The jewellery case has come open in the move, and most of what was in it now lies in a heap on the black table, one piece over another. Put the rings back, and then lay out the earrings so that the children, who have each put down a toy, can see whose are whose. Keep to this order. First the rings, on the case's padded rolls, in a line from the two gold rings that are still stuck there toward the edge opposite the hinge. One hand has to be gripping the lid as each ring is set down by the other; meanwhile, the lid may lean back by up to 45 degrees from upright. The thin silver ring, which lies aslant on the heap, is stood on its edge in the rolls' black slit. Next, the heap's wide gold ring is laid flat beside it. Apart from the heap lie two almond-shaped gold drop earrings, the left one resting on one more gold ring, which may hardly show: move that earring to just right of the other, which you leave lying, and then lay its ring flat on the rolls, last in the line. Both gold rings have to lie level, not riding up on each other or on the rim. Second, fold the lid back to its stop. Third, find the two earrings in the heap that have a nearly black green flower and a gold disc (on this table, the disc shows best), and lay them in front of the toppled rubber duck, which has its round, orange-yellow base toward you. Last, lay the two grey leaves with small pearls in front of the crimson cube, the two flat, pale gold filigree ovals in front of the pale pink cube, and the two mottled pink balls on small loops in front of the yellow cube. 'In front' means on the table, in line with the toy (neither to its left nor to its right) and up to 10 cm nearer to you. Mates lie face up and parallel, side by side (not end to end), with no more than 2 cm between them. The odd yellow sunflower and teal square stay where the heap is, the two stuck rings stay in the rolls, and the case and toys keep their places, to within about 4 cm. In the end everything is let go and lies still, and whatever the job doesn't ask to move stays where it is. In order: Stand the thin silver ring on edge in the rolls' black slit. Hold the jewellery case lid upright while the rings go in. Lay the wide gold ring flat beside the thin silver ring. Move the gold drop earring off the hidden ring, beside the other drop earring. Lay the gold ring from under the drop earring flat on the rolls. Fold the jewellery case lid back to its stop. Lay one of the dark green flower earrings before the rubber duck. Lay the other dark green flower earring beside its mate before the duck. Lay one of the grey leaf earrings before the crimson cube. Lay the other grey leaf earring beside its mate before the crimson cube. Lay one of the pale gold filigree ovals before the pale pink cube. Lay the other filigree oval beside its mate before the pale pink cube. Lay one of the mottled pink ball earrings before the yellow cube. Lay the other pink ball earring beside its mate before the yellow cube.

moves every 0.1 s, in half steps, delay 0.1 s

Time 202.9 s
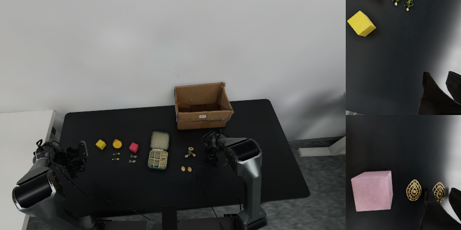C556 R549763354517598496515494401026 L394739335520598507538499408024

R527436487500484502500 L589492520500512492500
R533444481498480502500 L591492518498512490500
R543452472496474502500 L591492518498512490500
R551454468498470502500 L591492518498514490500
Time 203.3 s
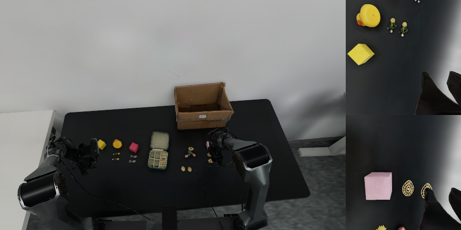C556 R553754354517599498520495402026 L407738339523597506530499405027

R558456465498466502500 L591492520498514492500
R560456467502466500500 L591492522500514492500
R559454469504464500500 L591494524500514492500
R561454471506464500500 L591496522498514490500
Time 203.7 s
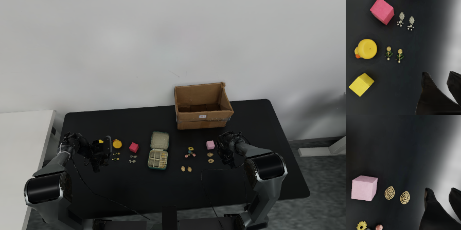C556 R562747348517599499536493407026 L421737342527596504521498402027

R561454473508464498500 L591498524498512490500
R563454473510466494500 L593500524498512490500
R563454475512466495500 L593500522498512492500
R555458478512470493500 L593500522498512492500
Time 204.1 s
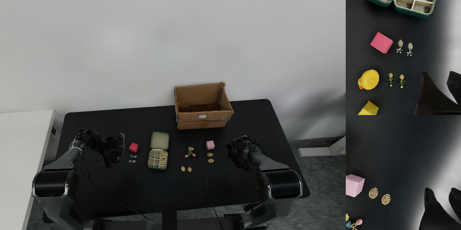C556 R574739341517598506553496415026 L438736346532595501512497401027

R547464482512474493500 L591500522498512492500
R543468484510478492500 L591502524498512492500
R528476491508484494500 L593502522498512492500
R512486499506490498500 L593500520498512490500
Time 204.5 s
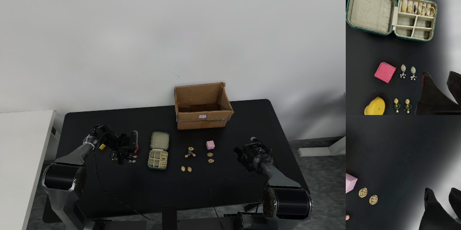C556 R583734337520597513562498422026 L452737350536593499503498400027

R502492504504494498500 L593500520496514490500
R500494504 L593500520496514492500
R500494504 L593500518496514492500
R498494504 L593500516496512492500
